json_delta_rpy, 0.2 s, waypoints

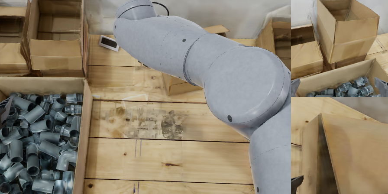R 559 -76 119, 30 -34 -89, 25 -87 42, 78. L 358 298 275, 78 -22 -58, -27 -96 0, 78. Camera 99 -21 911, 39 2 -92, 4 -100 0

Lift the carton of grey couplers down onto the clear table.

{"right": {"position": {"x": 0.0, "y": -0.3, "z": 1.3}, "rotation": {"roll": -0.1, "pitch": 0.0, "yaw": 0.0}, "grip": 0.50}}
